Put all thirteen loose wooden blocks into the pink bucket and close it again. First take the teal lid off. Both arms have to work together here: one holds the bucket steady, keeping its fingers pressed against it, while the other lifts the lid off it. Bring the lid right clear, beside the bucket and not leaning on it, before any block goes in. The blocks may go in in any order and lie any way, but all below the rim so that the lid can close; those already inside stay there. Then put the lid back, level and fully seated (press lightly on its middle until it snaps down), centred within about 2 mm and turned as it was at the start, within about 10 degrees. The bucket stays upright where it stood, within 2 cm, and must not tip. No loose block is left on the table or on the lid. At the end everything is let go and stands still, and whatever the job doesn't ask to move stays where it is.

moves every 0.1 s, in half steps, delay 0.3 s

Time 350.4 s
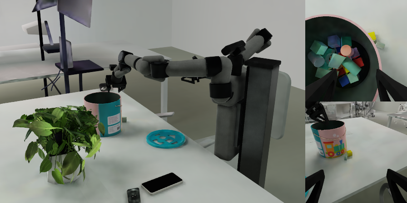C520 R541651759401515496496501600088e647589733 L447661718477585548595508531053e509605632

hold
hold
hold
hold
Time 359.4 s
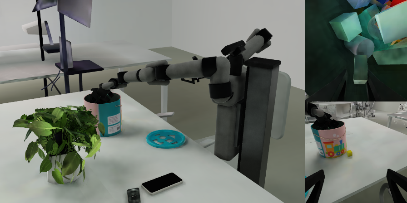C520 R541651759401515496496501600088e647589733 L417680706442582503572553454025e514614652

L545422539501502502529
L565420572501504502529
L562430578503506500517
L552440568
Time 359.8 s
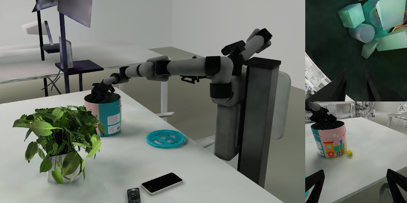C520 R541651759401515496496501600088e647589733 L420671705442581503572553455031e514608648

L521464529
L503480508
L499492498
L499492498
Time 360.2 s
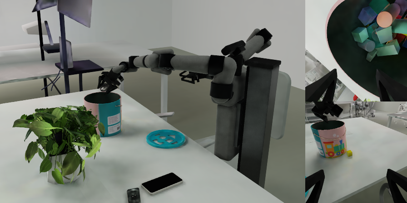C520 R541651759401515496496501600088e647589733 L431659717442581505570553453053e518602651

L499494498
L499494498
L499494498
L499494498
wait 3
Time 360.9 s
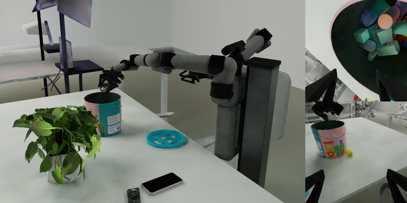C520 R541651759401515496496501600088e647589733 L432658718442581506570554453053e519601651

L523490511501498502500
L545482524504498505500
L581486550506504508500
L607502565509508509500
L604536561509510509477
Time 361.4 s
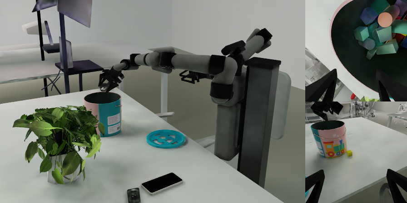C520 R541651759401515496496501600088e647589733 L433656717442581505572554456053e519600651

L589558554511510512477
L571598543513510511488
L559628536513510511500
L538642529513508511500
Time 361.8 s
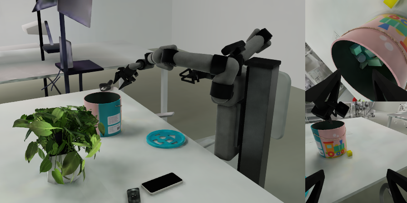C520 R541651759401515496496501600088e647589733 L450656727437577511567561458043e521597650

L527642530513510511500
L504624532511508509500
L484606532509506506500
L465566523505504504500
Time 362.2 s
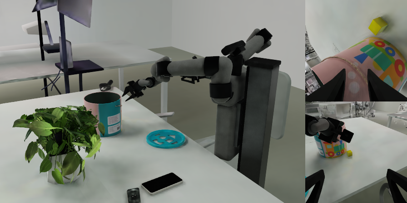C520 R541651759401515496496501600088e647589733 L460680735430568523557572461029e515613653

L461540518502502503500
L481518514
L504510512
L513510511
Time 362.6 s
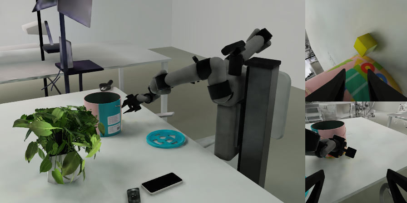C520 R541651759401515496496501600088e647589733 L455697739428563528553576463029e515628657

L511508509
L510508507
L510508507
L508504507
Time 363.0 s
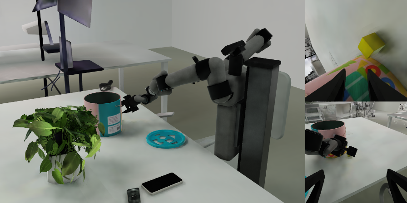C520 R541651759401515496496501600088e647589733 L452698739427563527553577464029e516629659

L506502505
L504502505
hold
hold
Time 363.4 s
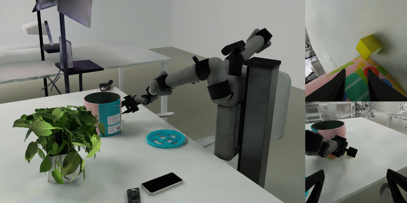C520 R541651759401515496496501600088e647589733 L452698740427563528553577464029e516629659

hold
hold
hold
L495512506500500497470
